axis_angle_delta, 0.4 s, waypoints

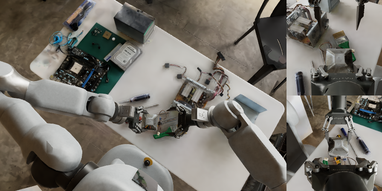R 314 47 152, -33 54 -77, 86 52 -1, 95. L 274 117 96, 30 -51 -81, -86 -50 0, 73. Camera 139 45 1148, 21 15 -97, 58 -81 0

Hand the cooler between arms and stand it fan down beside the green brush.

right position: -2.8 4.7 -5.6; rotation: 0.91 0.36 -0.20 0.2; gripper: 9.5
left position: 0.1 -0.1 0.0; rotation: 0.09 -0.73 0.68 0.1; gripper: 3.2
